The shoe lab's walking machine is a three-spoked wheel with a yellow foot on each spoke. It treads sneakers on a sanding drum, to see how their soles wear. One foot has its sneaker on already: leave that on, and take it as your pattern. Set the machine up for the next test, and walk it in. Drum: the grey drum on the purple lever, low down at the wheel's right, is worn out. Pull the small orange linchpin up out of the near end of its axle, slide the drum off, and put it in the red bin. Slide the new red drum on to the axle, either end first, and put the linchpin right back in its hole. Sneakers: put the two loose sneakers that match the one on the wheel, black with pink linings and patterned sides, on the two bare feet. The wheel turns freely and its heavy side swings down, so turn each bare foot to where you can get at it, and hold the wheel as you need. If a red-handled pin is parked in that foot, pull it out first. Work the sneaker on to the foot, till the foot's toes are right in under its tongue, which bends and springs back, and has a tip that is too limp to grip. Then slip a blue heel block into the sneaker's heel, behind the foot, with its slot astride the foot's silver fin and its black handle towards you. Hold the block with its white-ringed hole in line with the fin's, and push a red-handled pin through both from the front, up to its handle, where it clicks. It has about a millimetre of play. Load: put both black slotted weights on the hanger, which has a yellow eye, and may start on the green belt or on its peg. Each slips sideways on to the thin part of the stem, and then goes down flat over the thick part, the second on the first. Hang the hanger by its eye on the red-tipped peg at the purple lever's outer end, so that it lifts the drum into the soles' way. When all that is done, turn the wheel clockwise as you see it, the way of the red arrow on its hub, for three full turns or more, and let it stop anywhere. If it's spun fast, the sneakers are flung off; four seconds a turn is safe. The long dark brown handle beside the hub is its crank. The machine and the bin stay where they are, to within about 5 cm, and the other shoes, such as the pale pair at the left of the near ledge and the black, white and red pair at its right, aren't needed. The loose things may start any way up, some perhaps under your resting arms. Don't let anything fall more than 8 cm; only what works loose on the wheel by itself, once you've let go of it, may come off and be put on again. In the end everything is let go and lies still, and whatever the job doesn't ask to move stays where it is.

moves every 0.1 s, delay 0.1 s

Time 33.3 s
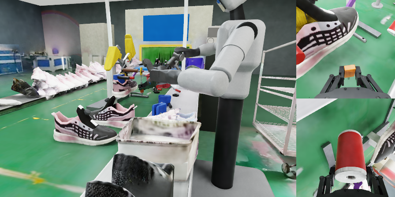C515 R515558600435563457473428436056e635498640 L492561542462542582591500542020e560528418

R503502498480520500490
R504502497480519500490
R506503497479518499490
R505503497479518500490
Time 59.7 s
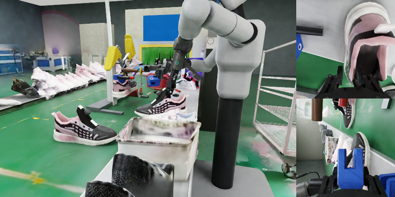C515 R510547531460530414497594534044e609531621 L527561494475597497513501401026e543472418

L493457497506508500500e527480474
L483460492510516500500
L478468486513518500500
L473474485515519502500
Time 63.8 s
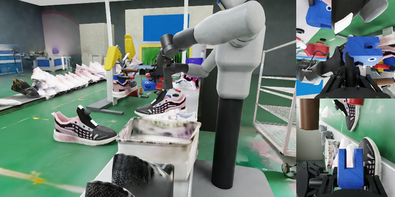C515 R503549512460530414497594534044e600539606 L511540508481562576404504472017e570482395

L501503500499500500484
L501502500500500500484
L501502500
L501502500
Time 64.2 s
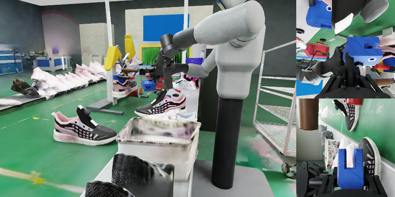C515 R503549512460530414497594535044e600539606 L511541508481562576404504472017e570482395

L501502500
L501502500
L501502499
L501502499
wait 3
R500499500499500500514
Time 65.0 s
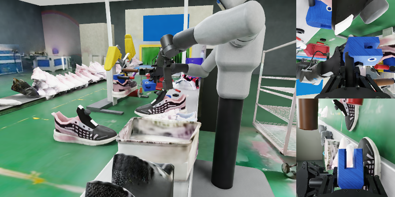C515 R503550512460531414497594535044e600539606 L511541508481562576404504472017e570482395

R500499500499500500514
R500500500500501500512
R500502501
R500502501
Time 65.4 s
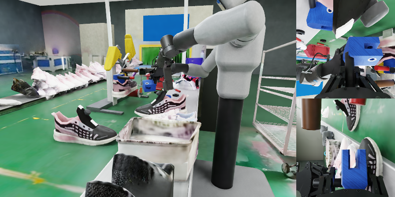C515 R503549511460530413497594534056e600539606 L511541508481563576404505472017e570482395

R500502502 L500498501
R500502502
R500502502
R500503502
R504500510
R509497519
R515494527501499501500
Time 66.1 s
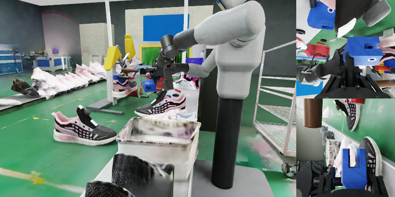C515 R504548514459530414497594534057e602539608 L512541508482563576404505472017e570482394

R521493531501498503500
R535496524502492510496 L494499494502496495490
R548502514503486516495 L490499487504492490490
R548502503505484518492 L483498479507486485490
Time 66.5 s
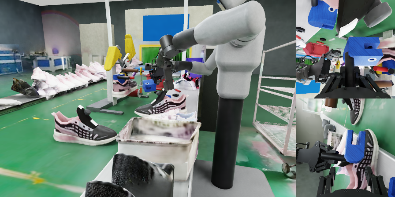C515 R516544523464526410482592534055e610536616 L511541507482562576405511469017e570483394

R541500497506484519494 L481497476509483482490
R533497490506485520493 L479498474510483481490
R528500486507486520495 L480498474510483480490
R524501483507486522494 L480496475510484479490
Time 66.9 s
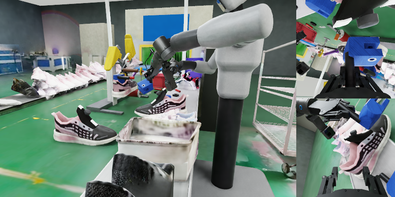C515 R532543521478524406448579532046e616534620 L504539498480556580421540453017e575484392

R520502483506487523500 L480493477511485480490
R518505483506487522500 L480490479511486480490
R518508483506487522500 L481488481512487479490
R515510485504486523500 L482486483513488479490
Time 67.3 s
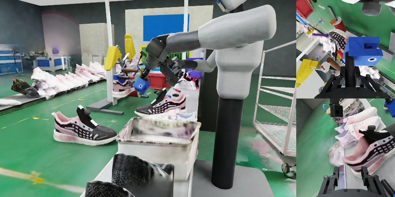C515 R540543514488526404419554525042e613532622 L496535489479548585449569448017e576485392

R514511485504485522500 L484486486513489479490
R510515488503485521500 L487487489513490479490
R509515489501484521500e486504491 L489486491513490479490
R504517493500485516500e484505488 L492487494514491478490
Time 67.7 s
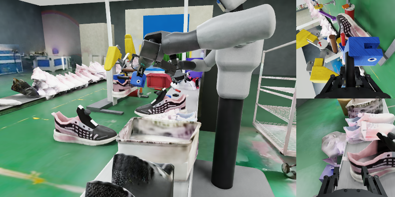C515 R546546508501527404403522505042e608531621 L490527484478536591482590460017e575485392

R500514495499486512500 L494487496515492478490
R497512499499490508500 L497490497514493478490
R497509499500493505500 L500490499514493479490
R498507500501497502500 L502492501515493479490
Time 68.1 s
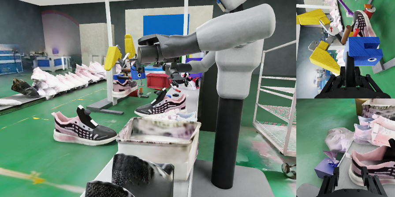C515 R547550506515525404401506486042e602532616 L488520483476522595517597482017e575485392

R498504500 L504493501515494478490
R499504501 L505496502515494478490
R499503500e497493504 L505497502515493478490
R500503500e496492505 L506500503515494478490
